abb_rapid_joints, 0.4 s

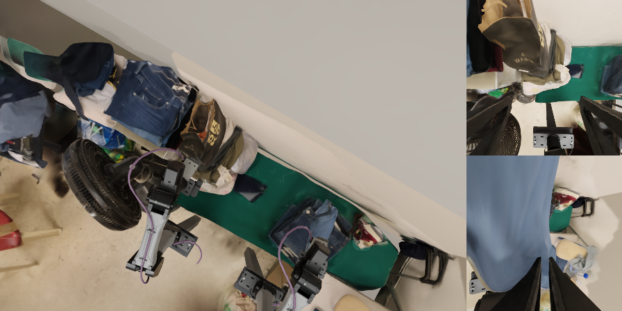R joints -2 77 90 -86 22 -17, 249 -300 492, 25 -38 -89, 16 -89 42, 9. L joints 13 75 89 -79 6 12, 274 275 500, 45 -1 -89, -1 -100 0, 90. Camera 295 92 1698, 11 6 -99, 51 -86 0
T_ROB_R: MoveAbsJ [-1.6,77.1,89.8,-86.4,21.7,-17.2], vmax, fine, tool0;
T_ROB_R: g_MoveTo 9.1;
T_ROB_L: MoveAbsJ [12.7,74.6,89.5,-78.9,5.8,11.5], vmax, fine, tool0;
T_ROB_L: g_MoveTo 89.6;

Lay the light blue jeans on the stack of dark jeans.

T_ROB_R: MoveAbsJ [-17.5,82.6,93.1,-85.6,20.8,-22.3], vmax, fine, tool0;
T_ROB_R: g_MoveTo 0.0;
